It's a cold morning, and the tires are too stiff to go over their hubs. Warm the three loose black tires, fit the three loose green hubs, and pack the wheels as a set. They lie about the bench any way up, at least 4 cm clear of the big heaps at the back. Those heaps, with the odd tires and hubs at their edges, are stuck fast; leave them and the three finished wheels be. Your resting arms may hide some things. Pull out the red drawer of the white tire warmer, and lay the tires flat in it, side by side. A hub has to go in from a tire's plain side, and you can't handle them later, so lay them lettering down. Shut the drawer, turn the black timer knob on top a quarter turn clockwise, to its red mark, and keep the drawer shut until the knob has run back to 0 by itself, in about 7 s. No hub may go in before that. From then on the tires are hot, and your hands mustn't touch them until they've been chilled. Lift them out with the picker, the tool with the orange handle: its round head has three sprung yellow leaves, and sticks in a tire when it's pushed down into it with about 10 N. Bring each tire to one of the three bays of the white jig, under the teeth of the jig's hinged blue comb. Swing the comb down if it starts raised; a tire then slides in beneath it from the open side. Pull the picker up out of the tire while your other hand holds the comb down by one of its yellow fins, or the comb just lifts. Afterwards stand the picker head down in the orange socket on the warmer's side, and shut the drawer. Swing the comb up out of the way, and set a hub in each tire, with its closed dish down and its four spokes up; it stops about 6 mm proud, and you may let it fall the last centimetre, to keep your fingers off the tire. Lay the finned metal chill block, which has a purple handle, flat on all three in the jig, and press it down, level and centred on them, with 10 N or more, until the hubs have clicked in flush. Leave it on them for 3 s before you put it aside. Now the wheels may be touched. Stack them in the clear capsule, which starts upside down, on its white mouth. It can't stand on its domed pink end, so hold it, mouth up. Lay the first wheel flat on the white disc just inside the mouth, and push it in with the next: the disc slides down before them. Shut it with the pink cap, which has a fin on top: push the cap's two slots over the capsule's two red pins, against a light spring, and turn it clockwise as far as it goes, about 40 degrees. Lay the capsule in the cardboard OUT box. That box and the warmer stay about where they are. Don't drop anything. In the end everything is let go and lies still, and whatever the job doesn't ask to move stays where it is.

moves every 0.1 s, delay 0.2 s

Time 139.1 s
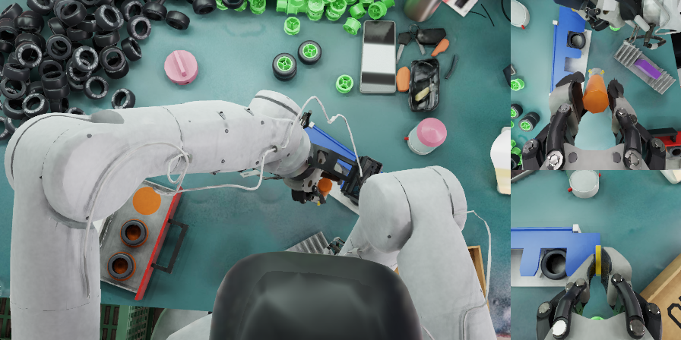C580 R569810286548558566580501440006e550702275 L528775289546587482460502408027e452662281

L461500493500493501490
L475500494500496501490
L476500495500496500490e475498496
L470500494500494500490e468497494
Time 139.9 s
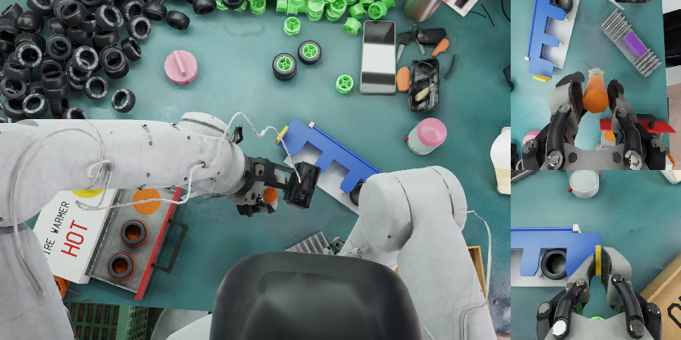C580 R569810286548558566580501440006e550702275 L505775284548587489474501403027e431657278

L462500493499493500490
L476500495500495500490
L477500495500495500490
L470499494500495500490
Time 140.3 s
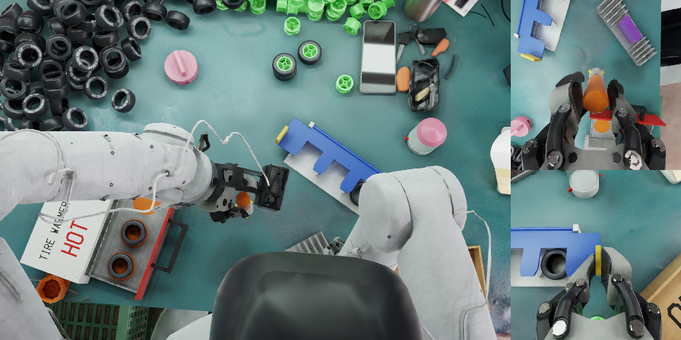C580 R569810286548558566580501440006e550702275 L493775282549587492483501402027e420654274

L463500493500493500490e463501479
L476500496500495500490e474503485
L477500495500495500490
L470500494500494500490
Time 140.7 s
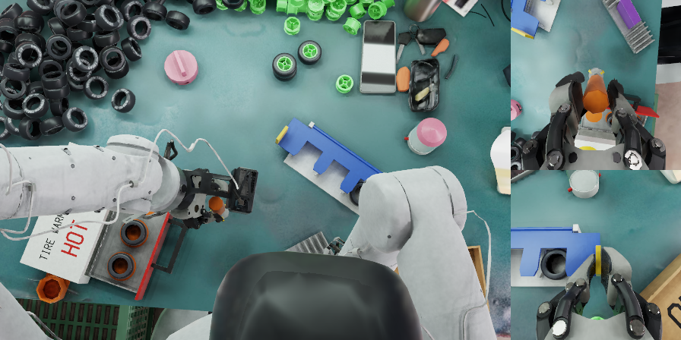C580 R569810286548558566580501440006e550702275 L482775280549587496490501401027e410654268

L463500492500492500490
L477499495500495500490
L477499495500495500490
L470500494500495500490
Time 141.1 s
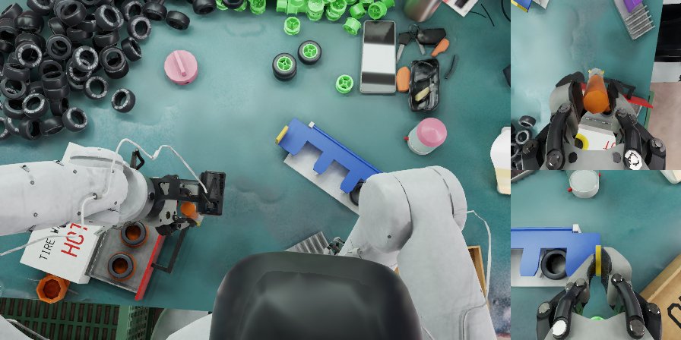C580 R569810286548558566580501440006e550702275 L470775277549587500498501400027e400654260

L463501493499493500490e469507464
L477499496500495499490e478507474
L478501496500494499490
L471503494500494500490
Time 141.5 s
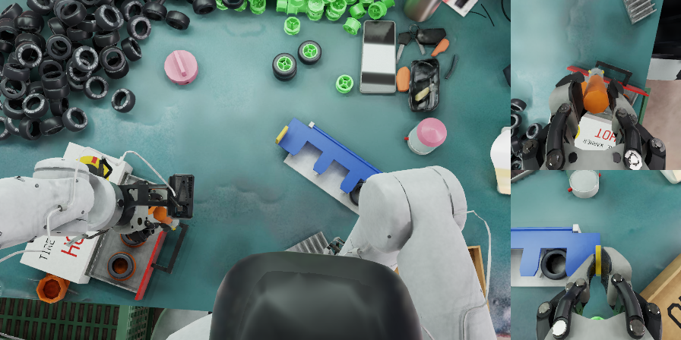C580 R569810286548558566580501440006e550702275 L459775275548587503505501400027e392655250

L466504493500493500490
L477502496500495500490e489502478
L482504497500496500490e492504485
L483507498501496500490
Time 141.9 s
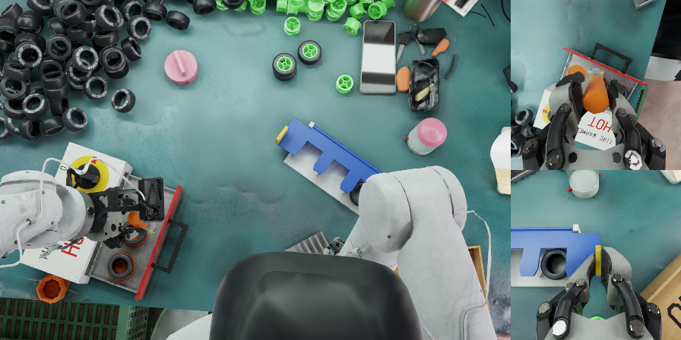C580 R569810286548558566580501440006e550702275 L449776273548587507513501401027e386655241

L483508498500496500490
L486506498500497500490
L489505499
L491504499500498500490
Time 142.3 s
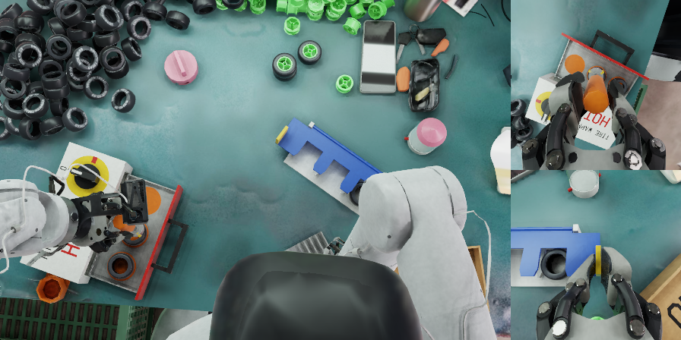C580 R569810286548558566580501440006e550702275 L443778272548587509517501401027e384656237

L492503500
L493503500500498500490
L493503499
L493504499500498500490
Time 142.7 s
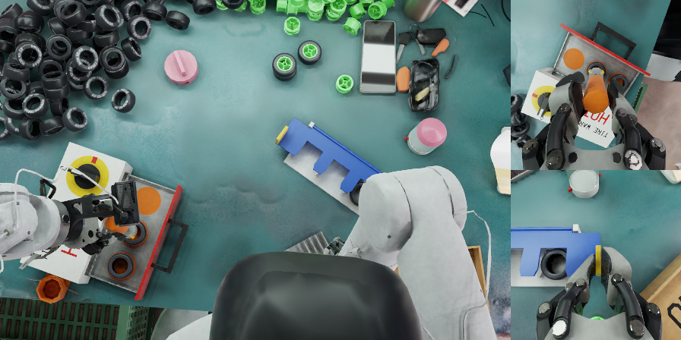C580 R569810286548558566580501440006e550702275 L440779271548587510519501402027e383656236

L494503500
L497501501
hold
hold
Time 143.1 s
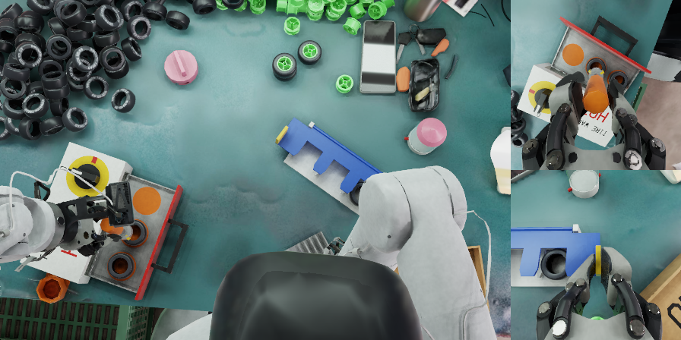C580 R569810286548558566580501440006e550702275 L437781271548587511521500402027e383657236

hold
L501503501
L502505501
L503507500
L503507500
L503508499
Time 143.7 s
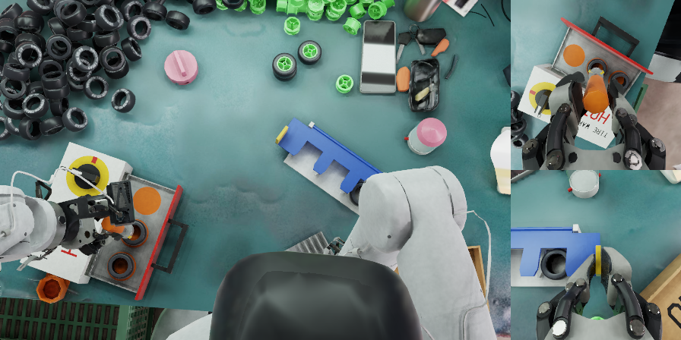C580 R569810286548558566580501440006e550702275 L438782272548587511521501402027e382658236

L503508499
L503507500
L502506500
L501507500
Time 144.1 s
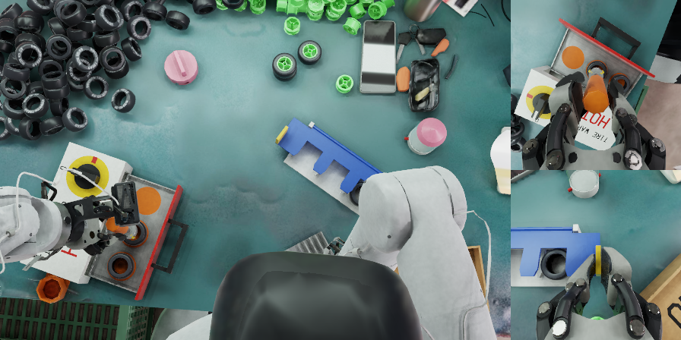C580 R569810286548558566580501440006e550702275 L439784272548587511521501402027e381662237

L501508499
L500506499
L500506499
L500507500
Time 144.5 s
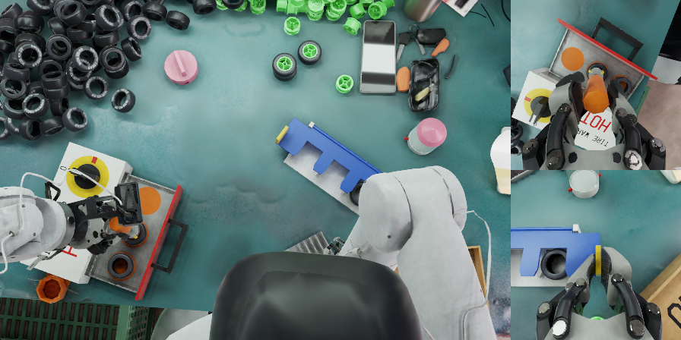C580 R569810286548558566580501440006e550702275 L440786272548587511521501402027e380664237

L500505499
L499506499
L499507499
L499506499
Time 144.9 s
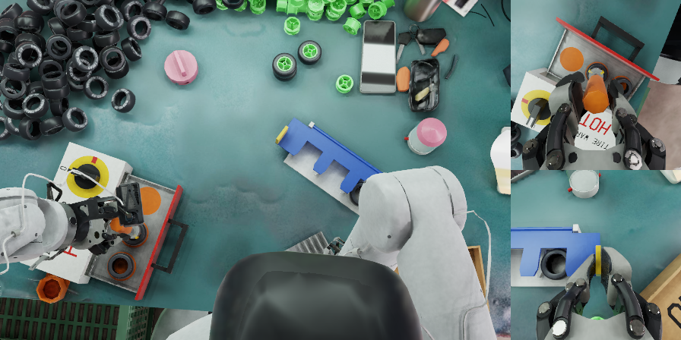C580 R569810286548558566580501440006e550702275 L440789272548587511521501402027e380667237

L500505499
L500505500
L499505500
L499505500e497507497
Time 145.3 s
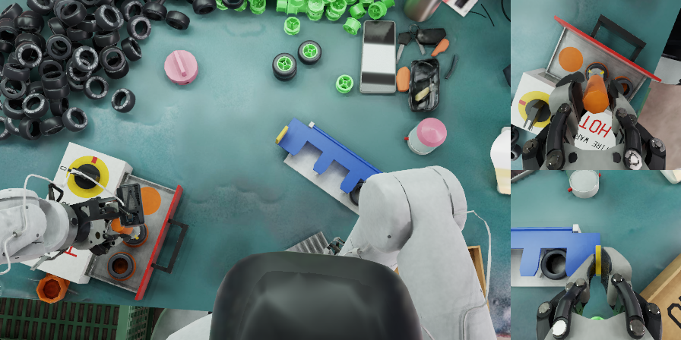C580 R569810286548558566580501440006e550702275 L440790272548587511521501402027e379669237

L499506500e497508497
L498507499
L499506499
L499506500
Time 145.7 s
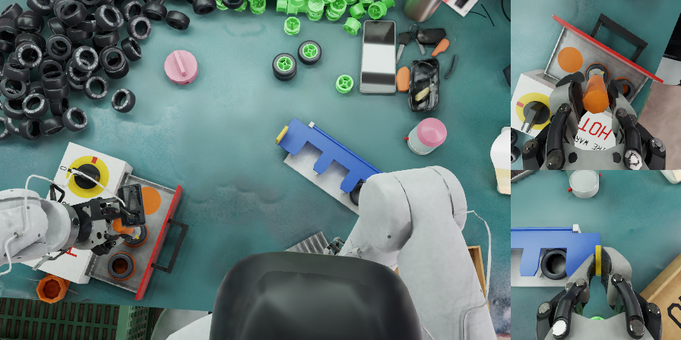C580 R569810286548558566580501440006e550702275 L440792272548587511521501402027e379671237

L499506500
L498506499
L500500500500500500490
L500500500
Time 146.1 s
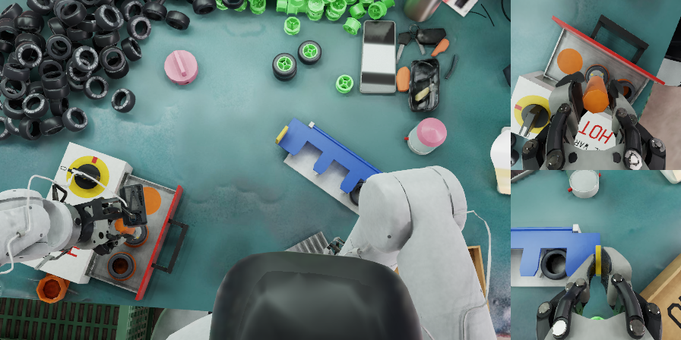C580 R569810286548558566580501440006e550702275 L441793272549587511521501402027e379672238

hold
hold
L499502499
L499502499
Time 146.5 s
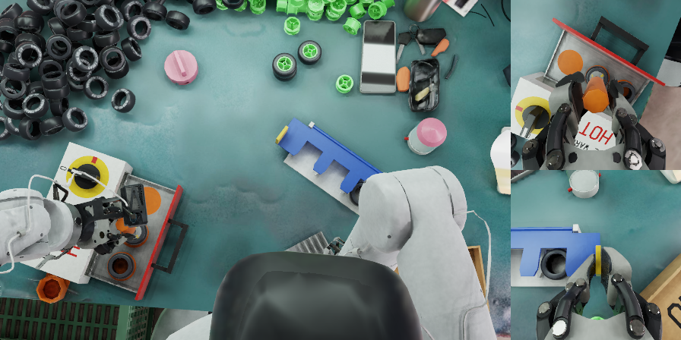C580 R569810286548558566580501440006e550702275 L441793272549586511521501402027e379672238

L498490498
L497479498
L500461500
L500451501
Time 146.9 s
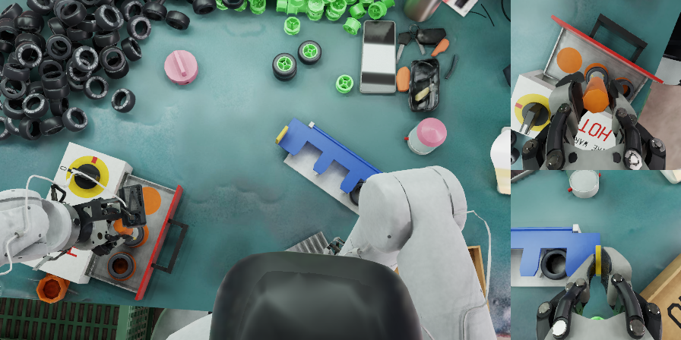C580 R569810286548558566580501440006e550702275 L440791271548587511521500402027e379670236

L514466506501504500490
L527487510501507500490
L537496510501509499490e492529510
L527498505500506499490e496520509
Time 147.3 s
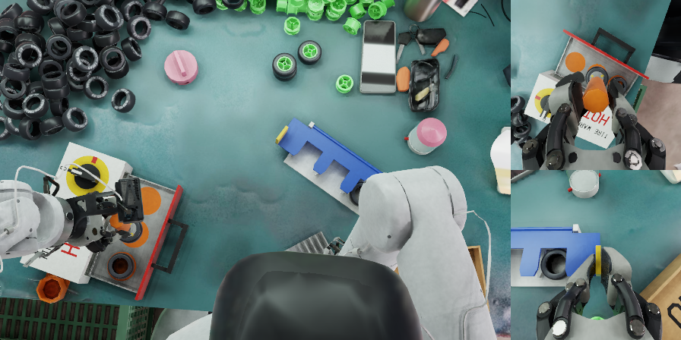C580 R569810286548558566580501440006e550702275 L442778272548587510520501402027e382658234

L527499506500505498490
L531501507499507499490
L536502509499508500490
L525502505500506500490
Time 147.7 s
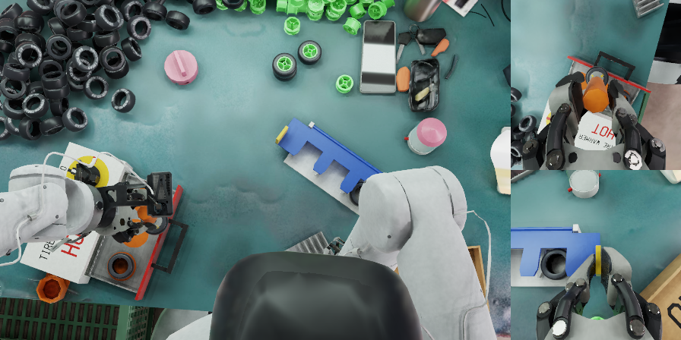C580 R569810286548558566580501440006e550702275 L455776276551586506509501400027e382665241

L525503505500506500490
L530503507499507500490
L537502509500509500490
L526503506500506500490
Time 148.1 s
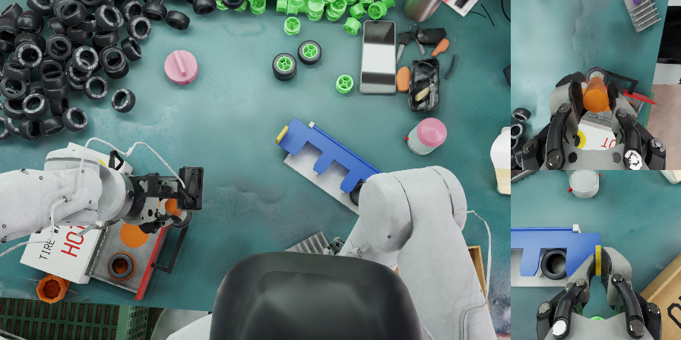C580 R569810286548558566580501440006e550702275 L466776280551586501501501400027e390663254

L526504505500506499490e518506521
L531505506500507499490e522508524
L537504507500508499490
L526503504499505500490
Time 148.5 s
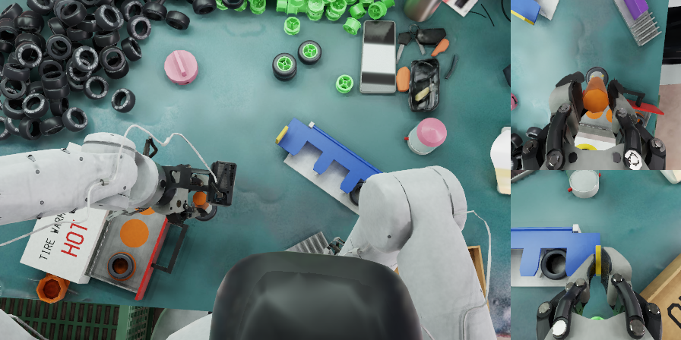C580 R569810286548558566580501440006e550702275 L478777283552586497491501400027e400663265

L526505504499505500490
L531507504500507500490
L537507505500509499490
L526505503499506499490
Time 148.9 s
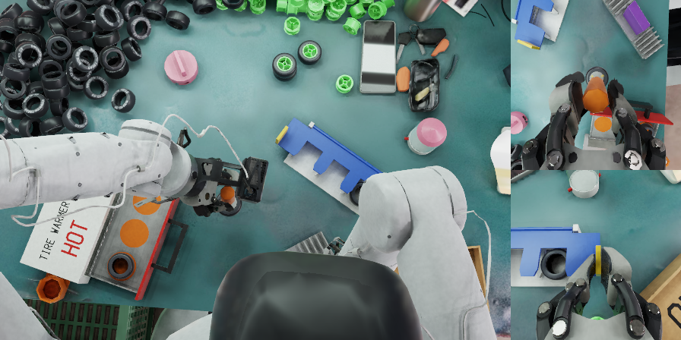C580 R569810286548558566580501440006e550702275 L487778285551585493484501401027e408665272

L526505504500505500490
L532506505500506500490
L538507505500508499490
L526506503500506499490
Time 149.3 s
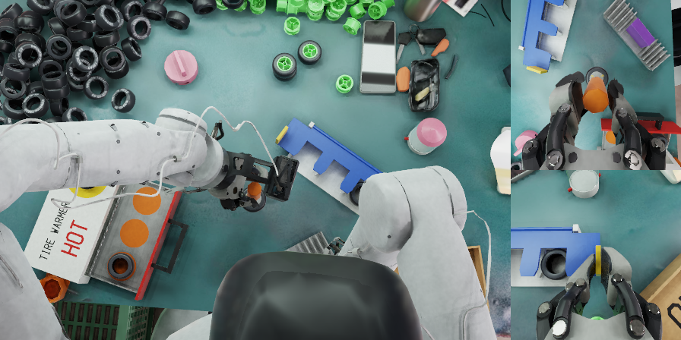C580 R569810286548558566580501440006e550702275 L499781287551585488475501403027e419668278

L526506503500506500490
L531506505499507500490
L537506505500507499490
L527505504500505499490
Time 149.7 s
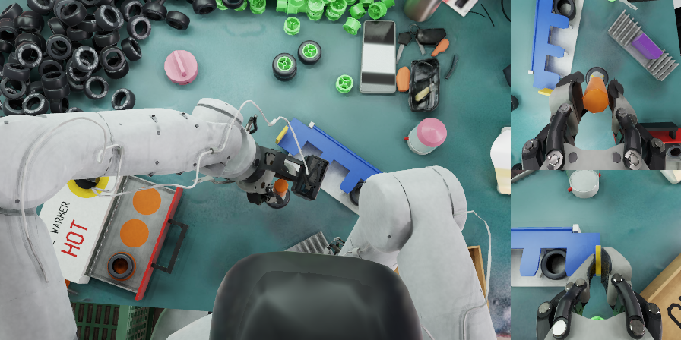C580 R569810286548558566580501440006e550702275 L512783289550585483465502406027e431672283

L522505502500505499490e529502503
L520505504500504500490e529500502
L518504504500504501490
L515503504
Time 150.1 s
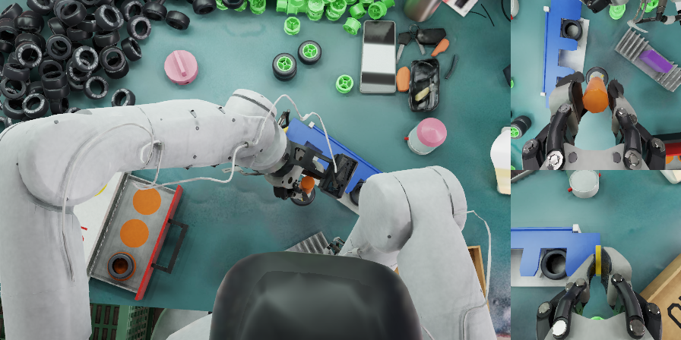C580 R569810286548558566580501440006e550702275 L522784291550584479459502409027e442675285

L513503501500502500490
L510502499500503500490e517499499
L509502500e517497498
L507502501
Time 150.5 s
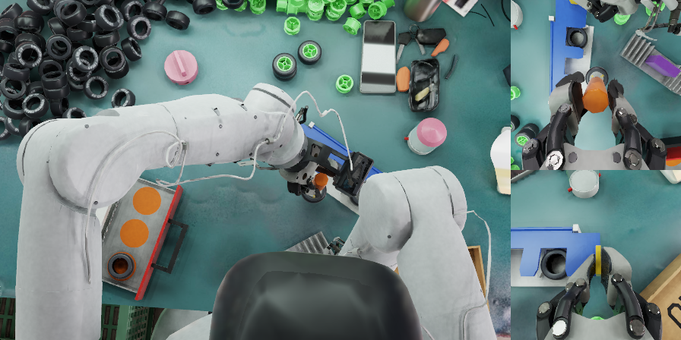C580 R569810286548558566580501440006e550702275 L528786292548584477455502411027e450676285

L506501502500501500490
L507501501500502500490
L506502500e513498498
L504502498e511497498
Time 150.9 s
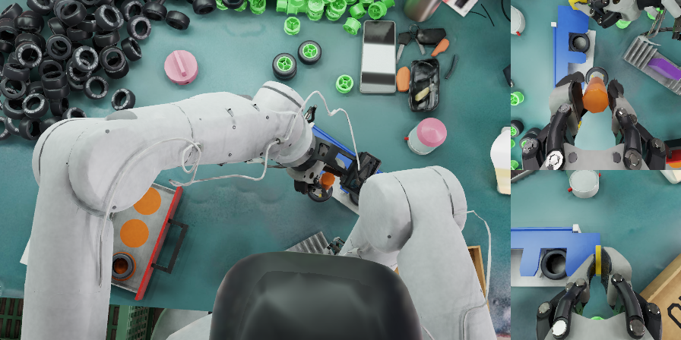C580 R569810286548558566580501440006e550702275 L530786293548585477453502412027e454676284

hold
hold
hold
hold
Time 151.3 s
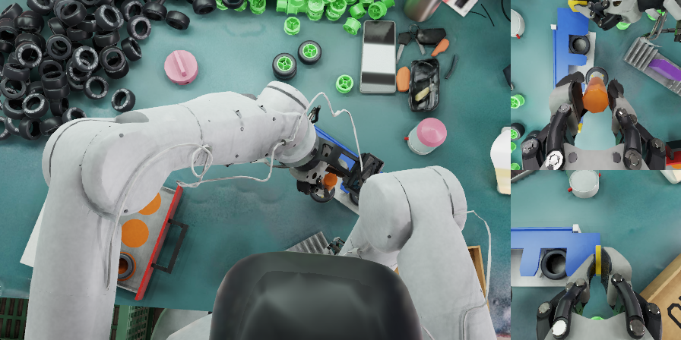C580 R569810286548558566580501440006e550702275 L531787293547585476452502412027e457675284

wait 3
L501511500499500499490
L502522500
L500525499
L501519498
L503510503e513505498
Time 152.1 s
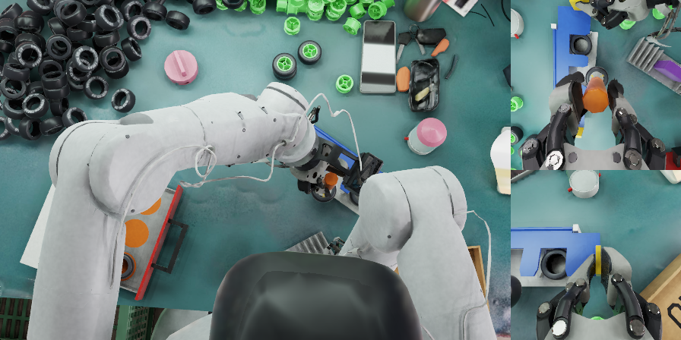C580 R569810286548558566580501440006e550702275 L532790294549584476452502412027e458679284

L505505506e515503497
L505501510
L506501512
L507502509
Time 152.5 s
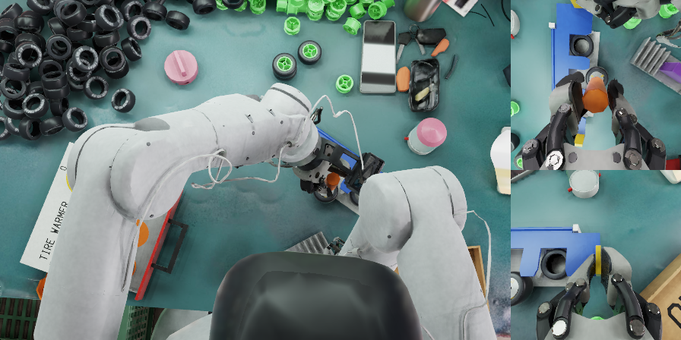C580 R569810286548558566580501440006e550702275 L534795294549584475452502412027e462682283

L507502508
L505502507
L503502503
L502502502e509501497
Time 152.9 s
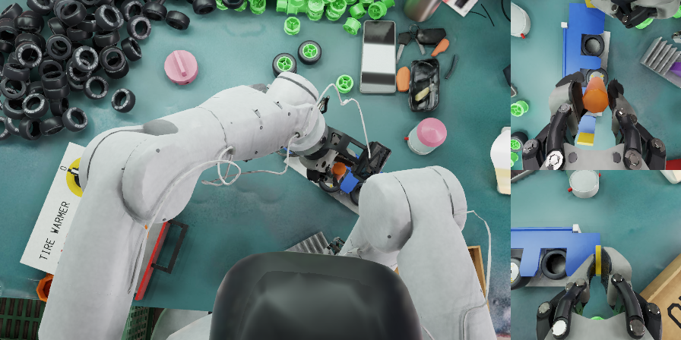C580 R569810286548558566580501440006e550702275 L537794300549584476452502412027e465685283

L503502503e510502497
L502501506
L503501506
L502502502
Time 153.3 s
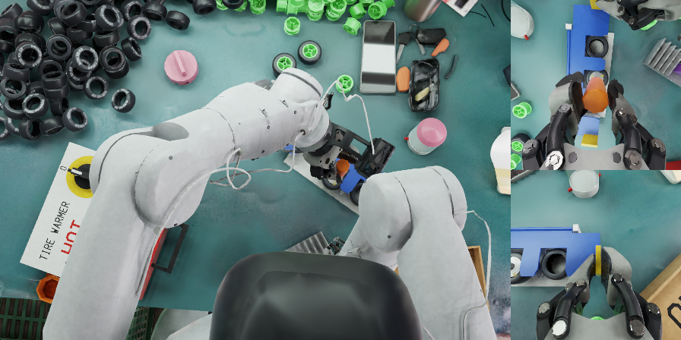C580 R569810286548558566580501440006e550702275 L538795301548584475452502412027e468686282

L501502500
hold
L499502498
L499502498
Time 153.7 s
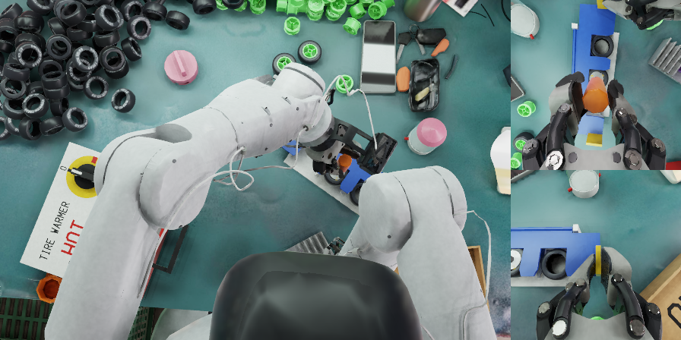C580 R569810286548558566580501440006e550702275 L539794303549584476452502412027e469687281

L499502498
L499502498
L499502498
L499502498
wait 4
L500498500
L500496500
L500492500
L500490501
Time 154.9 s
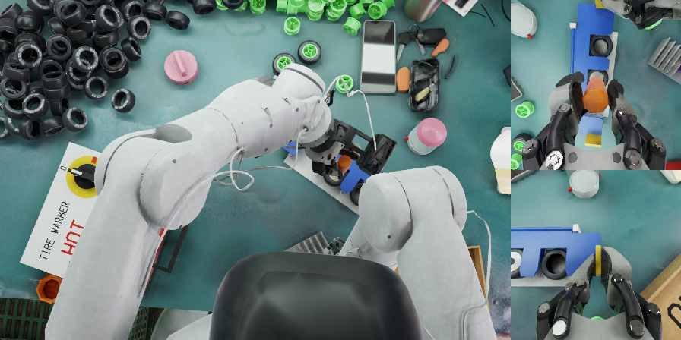C580 R569810286548558566580501440006e550702275 L539795302548584475452502412027e469687281

L500485502
L501480502
L501476503
L500475503
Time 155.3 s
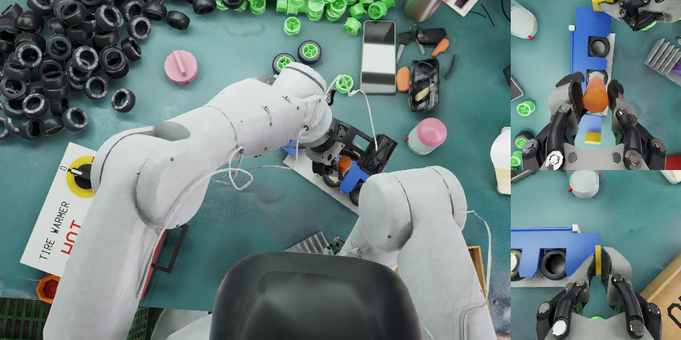C580 R569810286548558566580501440006e550702275 L539791302548584475452501413027e469684282

L499484502
L500493502
hold
hold
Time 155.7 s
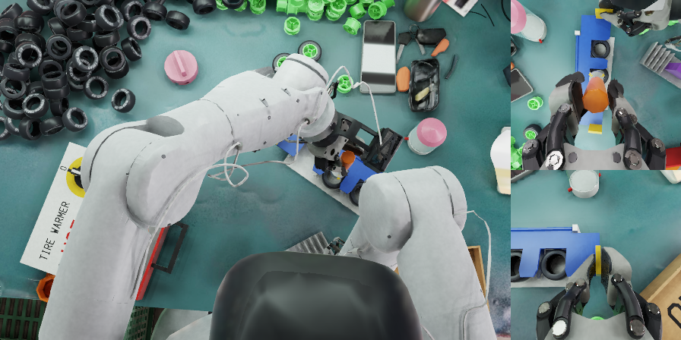C580 R569810286548558566580501440006e550702275 L539784302548584475452502412027e467678282

L490491496
L480483492500498499490
L473479490500497499490
L470480488500496500490
L469482486500496500490
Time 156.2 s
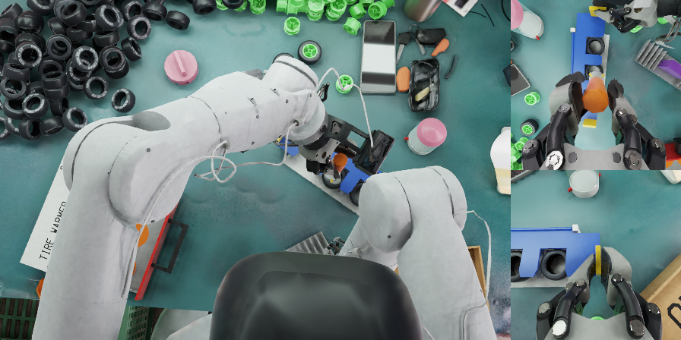C580 R569810286548558566580501440006e550702275 L534781300549584476453502412027e463672282

L480488492
L478494491500498501490
L472497488500497500490
L464498486500497500490
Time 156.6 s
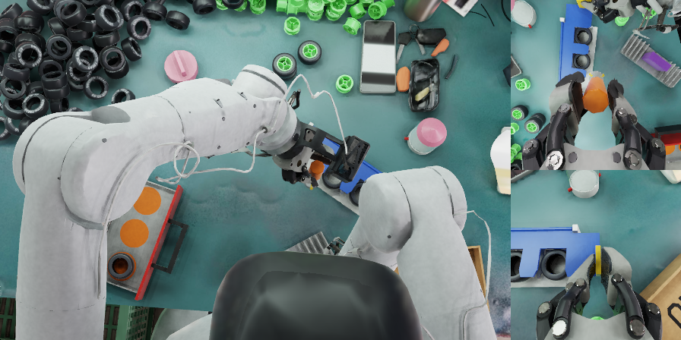C580 R569810286548558566580501440006e550702275 L524775296550583478457502410027e453662281

L477498491
L478499490500498500490e477494497
L473499488500497500490e471493495
L466499484500496500490
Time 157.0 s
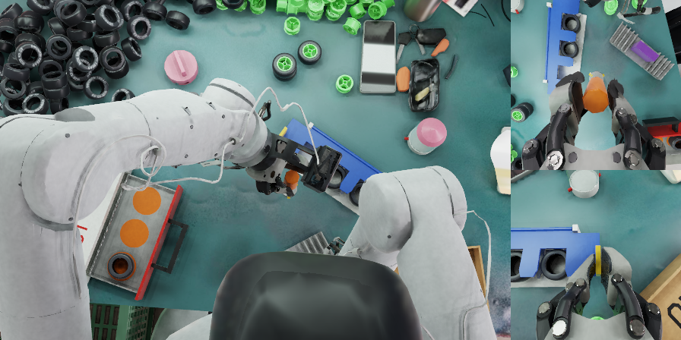C580 R569810286548558566580501440006e550702275 L513775291551584479460502408027e445658280

L478498490
L477499490500498500490
L472499489500497500490
L465500485499496501490
